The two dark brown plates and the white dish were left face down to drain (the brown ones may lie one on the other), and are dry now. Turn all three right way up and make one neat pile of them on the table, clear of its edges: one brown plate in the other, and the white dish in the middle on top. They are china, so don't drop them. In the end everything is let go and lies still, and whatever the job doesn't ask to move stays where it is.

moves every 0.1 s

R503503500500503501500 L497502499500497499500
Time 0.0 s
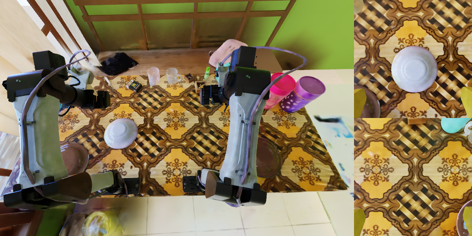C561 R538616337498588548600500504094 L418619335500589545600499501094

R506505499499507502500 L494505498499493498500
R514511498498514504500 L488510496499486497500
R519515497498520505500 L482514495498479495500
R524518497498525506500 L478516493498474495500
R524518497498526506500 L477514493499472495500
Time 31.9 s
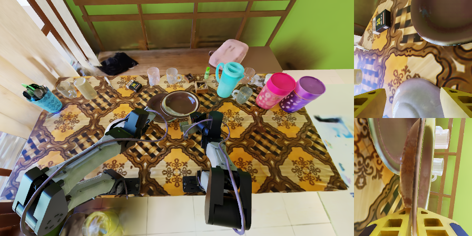C561 R514665348452541577482409537004 L450663341486566574568560459054

R467503517506490499498 L490495499489484477505
R468503517506491500498 L490495499489484477508
R467504518506491500498 L490497499488485478506
R470503517506492501498 L491499498488485479507
R472503516506493501498 L492499498488484479505
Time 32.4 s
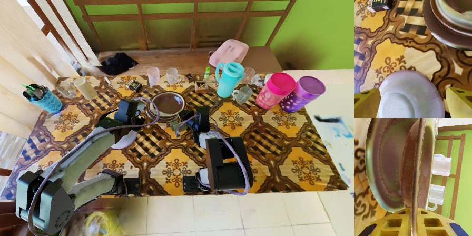C561 R500671353440541569476409533004 L444660342489576564588537471066

R482500511506496501498 L494499498489483479507
R489498508505498501498 L494498498489483480505
R497498505504500501498 L495498498490482480506
R500499504503501501498 L496498497490481481500
R500502502 L497499497491480482505
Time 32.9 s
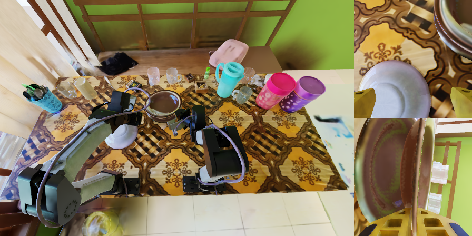C561 R496672356437539567475408529004 L440659343494584554598515489075

R501505501 L497500496491479483500
R501515500 L497501496492478484500
R501523499 L497500496492477485500
R501524497 L498501497492476486505
R501520495 L498501497492475487505
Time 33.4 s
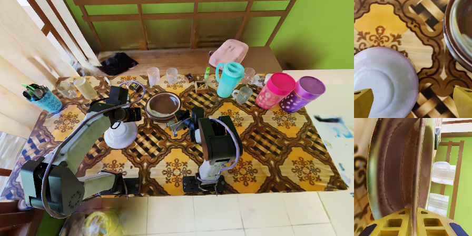C561 R496678358437539567475408529004 L439660343495589546599498515080

R501513494 L498502496492474488500
R502514493 L499502495492473489500
R502513492 L499503494493472490500
R502512490 L499503494493471491500
R503512489497502500514 L500504494492471493500
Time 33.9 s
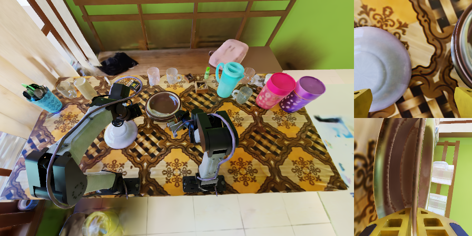C561 R495679359437535569475406525005 L439662343493592538589489545081

R503512489497502500507 L499503494492471493500
R503513488496502500515 L499503494492471494505
R503520485492502499508 L498504492492471494505
R507525480490502499510 L498504493492471494500
R510527476489502499500 L499504492492472495500
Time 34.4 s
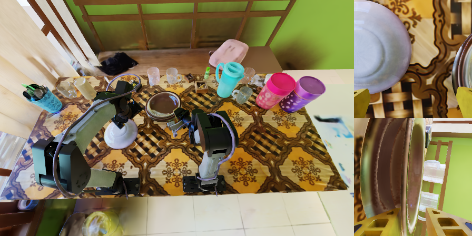C561 R495678359436531571476405520023 L439664343491595528568485572086

R514524474490502499500 L499504492491472495500
R516517475492501499500 L499504491491472494500
R518512475494501499500 L499504491491472494500
R518510472494500499500 L500504490491472494500
R523507471491502499500 L502504490490472493505
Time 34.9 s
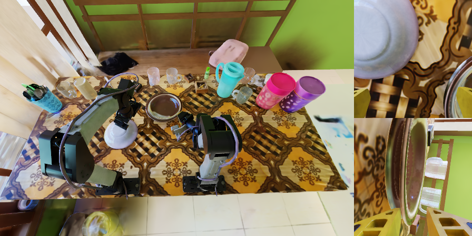C561 R501677354437530572477405520024 L440666343490597520541486590087

R527503471488505499500 L501505490490471493505
R533501474483510499500 L501505489490473493500
R535506474477513499500 L500504489490474493500
R532519474472513500500 L499503489491478494500
R533524476468514501500 L500502489491479494500
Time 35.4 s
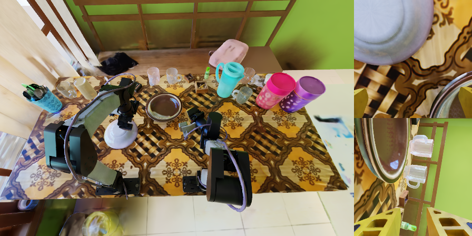C561 R514662351447529580479404521024 L441668342493599512513489598090

R533525479468515502500 L500503489491480495500
R533524479469516502500 L500503489491481495500
R522528479473512501500 L499502490491485496500
R518530478474510502500 L499501490492487496500
R517530479476510502500 L499500490492489497500
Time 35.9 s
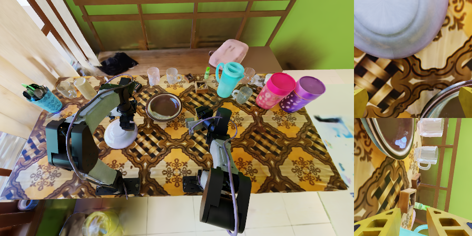C561 R524659350458541581485409538024 L441669342497600508496491600090

R517524481479510501500 L500501490492489497500
R516520483481509501500 L499501490492490497500
R513520483482508501500 L499501490492491498500
R512522483483507501500 L499500489492493498500
R511522483484507501500 L499500489492493498500
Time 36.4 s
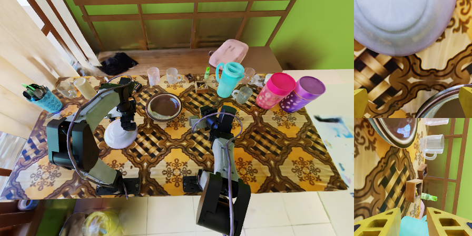C561 R529658349464546581488412545024 L441669342498600507487493599090

R510521483484506501500 L499500490492494498500
R510519484485506501500 L498500490493493498500
R508519485486505501500 L498500490493494498500
R505521485487504501500 L498500490493496499500
R503523485487504501500 L499500490493497499500
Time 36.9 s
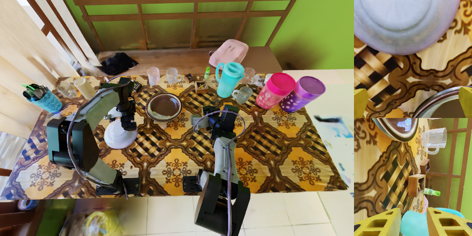C561 R531657349467549581490413548024 L441669342499600506483494598090

R502522485488503501500 L499500489493497499500
R502522485488503501500 L499500490494498499500
R502521485488503501500 L499500492495499500500
R501520486489503501500 L499500495497499500500
R500517488491502501500 L500500497
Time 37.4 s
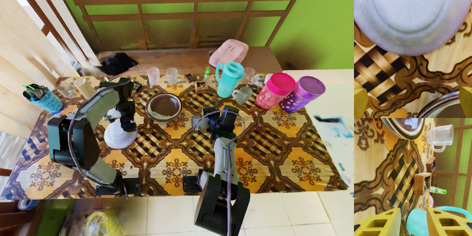C561 R532659347469553579491416553024 L441669339500600500481500598090

R499514491493501502500
R499511493495500502500
R499509495496500501500
R498506496
R498505498
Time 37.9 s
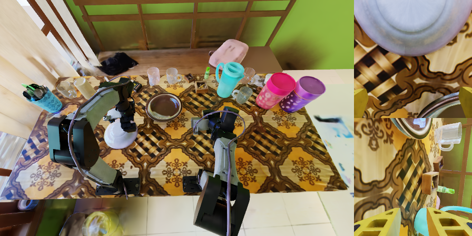C561 R532661345469556577492418557024 L441669339500600500480500598090

R499504499
R500502500
hold
hold
hold
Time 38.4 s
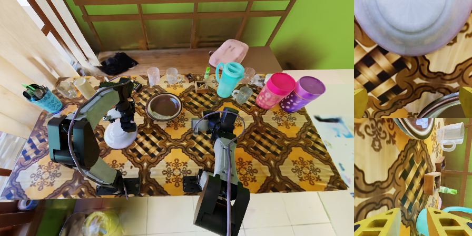C561 R532662345469557576492419558024 L441669339500600500480500598090

hold
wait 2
L499505500
L499511500500500499500
L499523500501500498500
L499532501501500496500
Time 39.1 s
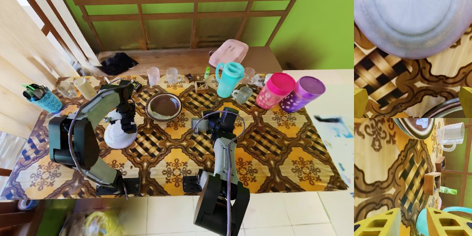C561 R532662345469557576492419558024 L441673338501600499480501598090

L499537502502500495500
L499536506503501495500
L499533508503501495500
L499529508503502496500
L498523507502502497500
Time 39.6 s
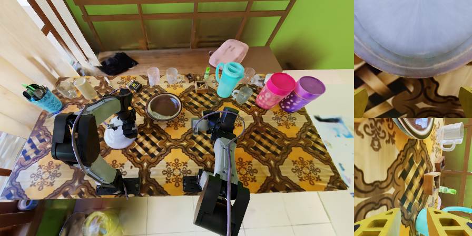C561 R532662345469557576492419558024 L440685338505600500478501598090

L497518505502502498500
L495515503
L494515501
L493513499
L492512499
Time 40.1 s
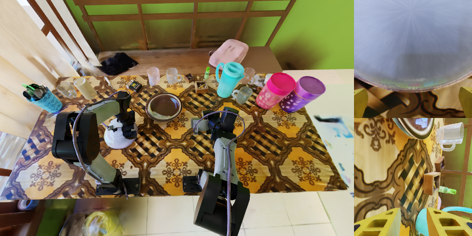C561 R532662345469557576492419558024 L437690338506600502478499598090

L490512498
L489512497
L485512496499500499500
L482511495499498499500
L476510493498496501500
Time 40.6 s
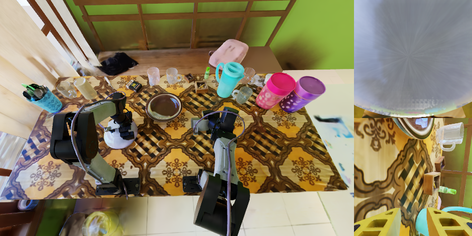C561 R532662345469557576492419558024 L434691338510599504476499597090

L469510491498494503500
L464509488497494505500
L462506486497493506500
L461506484496494506500
L462506483496494506500
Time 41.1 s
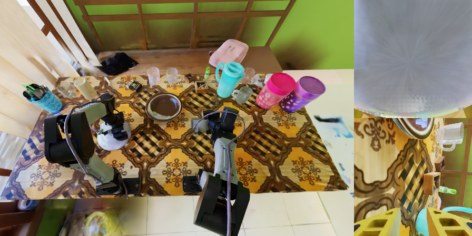C561 R532662345469557576492419558024 L424691337512599506465499594091

L463506484496494506500
L464505484496495506500
L465505484496495506500
L465504484495495505500
L466505483495495505500
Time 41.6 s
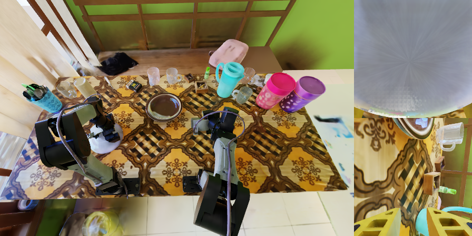C561 R532662345469557576492419558024 L412691335510599507455498590091

L468505483495495504500
L469506483495496504500
L470506483496496504500
L471506482496497503500
L471505481496497503500
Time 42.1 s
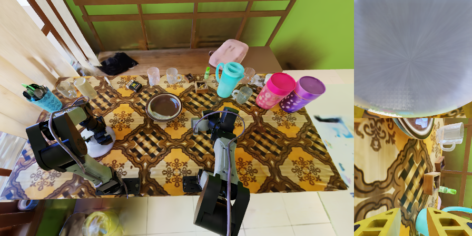C561 R532662345469557576492419558024 L401691331509599508448498585091

L472505480495497503500
L473507479495498503500
L475508479495498503500
L475508477495499502500
L475508475495499502500
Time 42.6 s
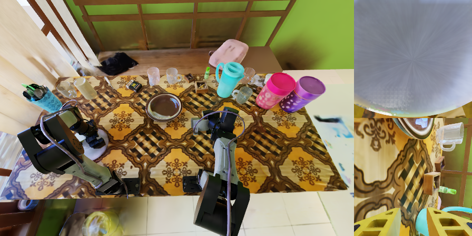C561 R532662345469557576492419558024 L392691326507599509442497581091

L476508474495499502500
L478509473495500502500
L479509473495501502500
L479508471494501501500
L478506469494501502500
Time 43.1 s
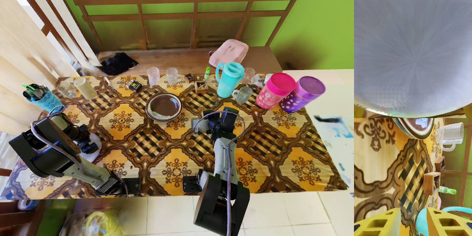C561 R532662345469557576492419558024 L384691319507599510439497579091

L478507468494501502500
L479506468494502502500
L481507469494502501500
L481508469494502501500
L482508469494502501500
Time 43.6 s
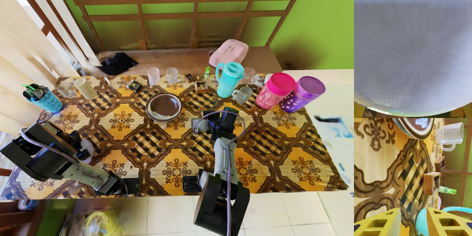C561 R532662345469557576492419558024 L376691310506599510437496578091

L481508469494502500500
L481508469493502500500
L480508469493501500500
L479508469493501500500
L479507469494501501500
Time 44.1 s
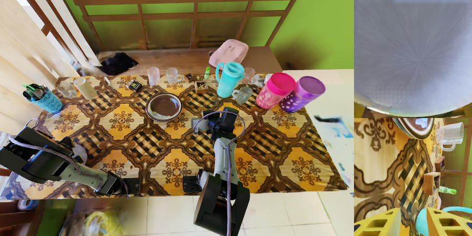C561 R532662345469557576492419558024 L369691302506599511435496576091

L479506469494501501500
L479504469493502501500
L478505470494502500500
L478506470494502500500
L479507470494501500500
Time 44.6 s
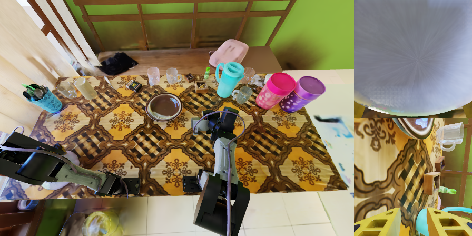C561 R532662345469557576492419558024 L361691293505599510434496575091

L480507471495501500500
L479507472495501500500
L479507471495501500500
L478508471495502500500
L478508471495502500500
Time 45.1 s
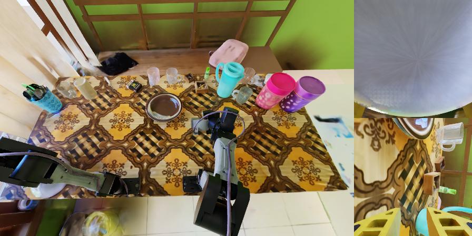C561 R532662345469557576492419558024 L354691285505599510432497573091

L478508471495501500500
L479507471495501500500
L478508470495501501500
L479509471495501500500
L484509477495501500500
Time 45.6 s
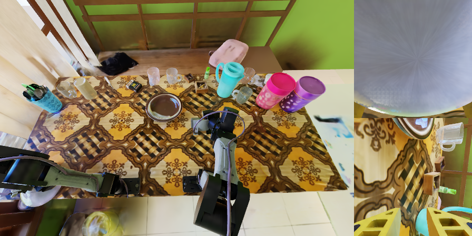C561 R532662345469557576492419558024 L347691277505599509431497572091

L486510479495502500500
L487509481496502500500
L486509481496501500500
L486510481496501501500
L487510482496501501500
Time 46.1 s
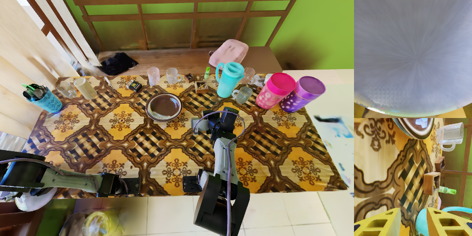C561 R532662345469557576492419558024 L344691273506599509431497572091

L488510484496501501500
L487510483496501501500
L487510483496501500500
L488510484496501500500
L491510487495501500500
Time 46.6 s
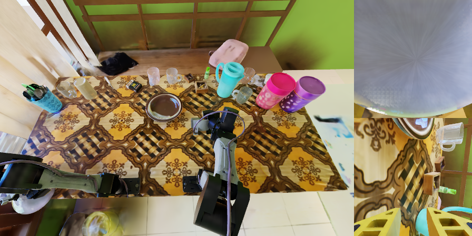C561 R532662345469557576492419558024 L342691271506599509431498572091

L493510489496501501500
L494510490496501501500
L493510490496501501500
L500500500500500500500
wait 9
R497501500498502501505 L499497500501500502500
R494502500495505502505 L500493500502500503500
R489505501490510503510 L503483501504500505500
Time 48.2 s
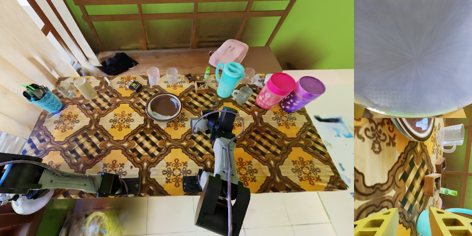C561 R530663345468558575493420559031 L342691270506599509431497572091

R487507502485516504508 L505473502506500508500
R488506504481521504512 L506462503509500511500
R491505505480525504508 L506454506511500513500
R493507504479527504511 L507455506512501513493
R494510502478528504507 L508460504513501513493
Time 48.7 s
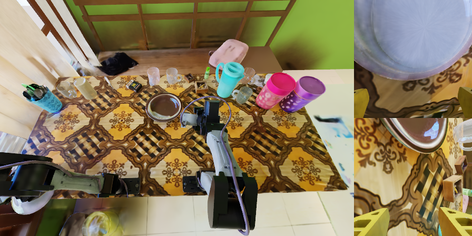C561 R521665347476572565508435576049 L343679269492598517430482569087

R494510501478529504511 L510469498513502512491
R494509501479529503508 L511475492514502513495
R493508500479528503512 L511483484515502515491
R492508499479528503508 L509487479516503517494
R491508498479527503512 L507490476516504519490
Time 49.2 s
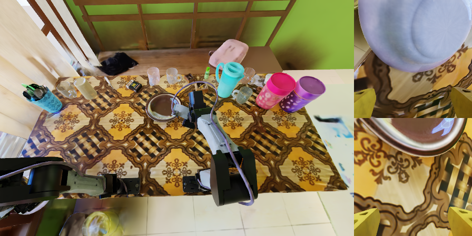C561 R514669348486587548533458585067 L349674259478593530430464562073

R490508497479527503508 L504490475515506521493
R489508496479526503511 L503490476515507523490
R488508496479526503507 L503489476515507524493
R488507495480524502512 L502488479514507523490
R490506494482521502508 L501489484513507521493
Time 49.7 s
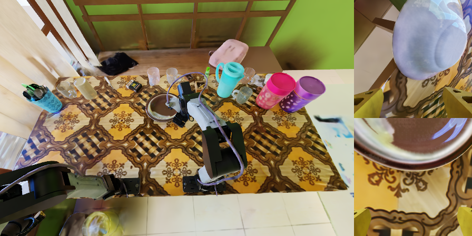C561 R507672350491596528557482580085 L353674243459581542439441553058

R492505493484518501500 L500492490512507518500
R496503492489513500500 L498493499510507514500
R495502493490510500508 L498492500509506512494
R495502494491509501508 L498490500508505512494
R494501497492508501500 L498490498508504511500
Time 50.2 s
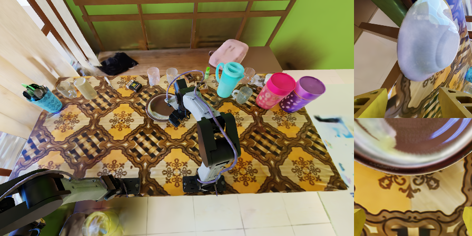C561 R505674349492598517568493573094 L354675238451572549448431550051

R494502496493507500500 L498490497507503510500
R495501496493506500500 L497489499507504509500
R495501496493505500500 L496488498507503509500
R495501497493505500500 L496488498507503509500
R496501496494505500500 L497488499507502509500
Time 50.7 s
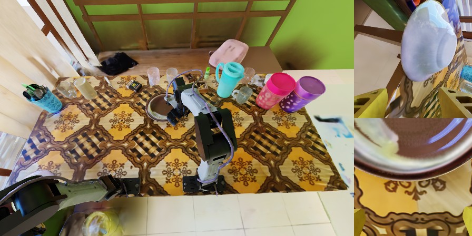C561 R503674350491599512573498569094 L355675234448568552452426548051

R497500496495504500500 L497488502506502507500
R498500496497502499500 L496488505505502506500
R498499497498501499500 L495488505505502505500
R499500497 L494489505505502505500
R499500497 L494489505505501505500
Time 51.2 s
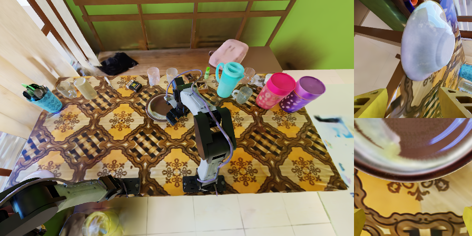C561 R502675349490599510574500567094 L355675234447566554454425547051

R500500498 L495489505504501505500
L496490505504501504500
L497493504503501503500
L498495502
L499498502
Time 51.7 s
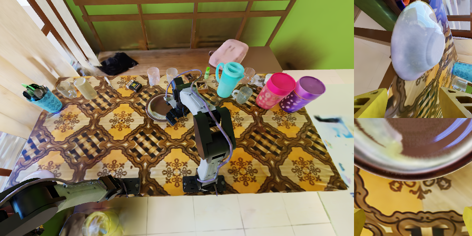C561 R502674349491599509574501567094 L354672235445561557458421544051

hold
hold
hold
R499504501 L499506501501500501500
R498508502 L498510502503500503500
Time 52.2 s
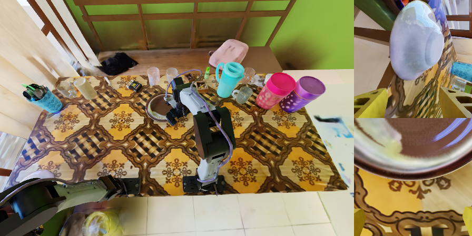C561 R502675349491599509574501567094 L354672235445561557458420544051

R496519503 L496521504507500508500
R496527503 L496531507511500511500
R495532504 L496537508514500514500
R495532503 L494536506514500516500
R494525506 L492531505512499518500
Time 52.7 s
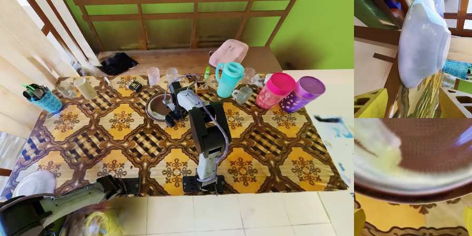C561 R500684350492599507574501567094 L352685238440544567467410529051

R493519508 L491527506512499519500
R494514507 L489520509509499517500
R494512507 L487514511506499514500
R494510507 L484505514503499510500
R494508508 L482501517502499506500
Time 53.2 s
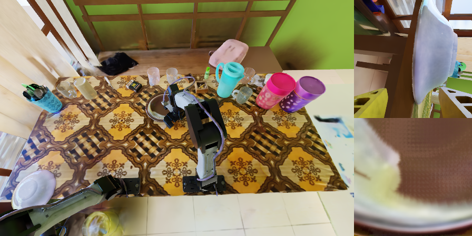C561 R498689351492599507574501567094 L348694242434528570480404519051

R494506510 L483499515501499503500
R493505511 L484495510500498503500
R493505510 L486487502499498504490
R493505509 L489481499499498504490
R497503505 L492473498498498503483
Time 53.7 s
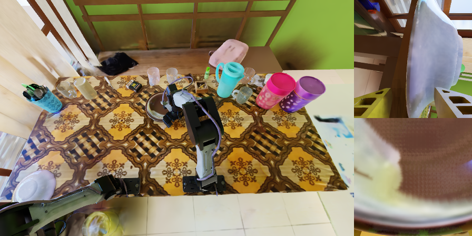C561 R497691354493600507574500567094 L344693247434526570480404517038

R498501502 L494469501499499503488
R504497495 L496467504499499502477
R510495489 L495468506500500501483
R520487485 L495466508500500501477
R528478484 L494465509500499500486
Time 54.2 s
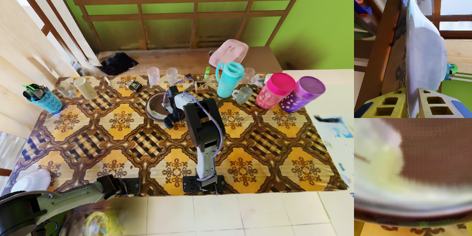C561 R500691351493600507575500566094 L341682248433525570483403518009

R536468486502499502500 L491464511500499500490
R542465484 L489465514500499499492
R544465480499497501500 L487465515500499499493
R544466476498496501500 L487466514499498498494
R543467473497495501500 L488465511499497498494
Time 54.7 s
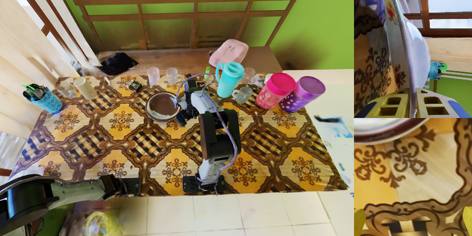C561 R517677349494599511577498563094 L337668254435524572483403517005

R542467473497495502500 L489463508499497498495
R542466474497495502500 L492460504499497499496
R541463478499494502500 L492456501498497500496
R525472484500494502500 L494461500498498503496
R509482488500493502500 L494467499498499506496
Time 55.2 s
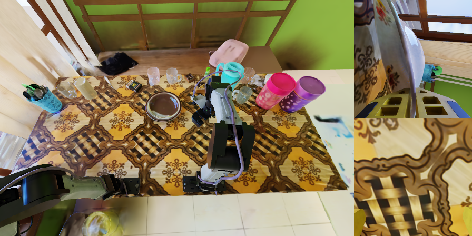C561 R535666343494599510578498563094 L335659255434528570476404516004

R497492490499493503500 L496476500498500507496
R495495493500495503500 L496481500498500506496
R495495496501496503500 L496481500498501507496
R496495498502497502500 L496480500497501508496
R497495498502498502500 L496481500497501508496
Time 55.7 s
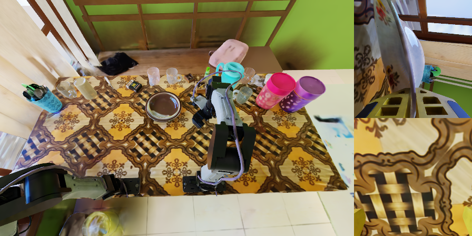C561 R534665341493599508575500566094 L335658256434529569475404516004

R498496498 L496483500497501508496
R499498498 L497488499498501506496
L498494499499501504496
R500502499 L499497500
R501503499
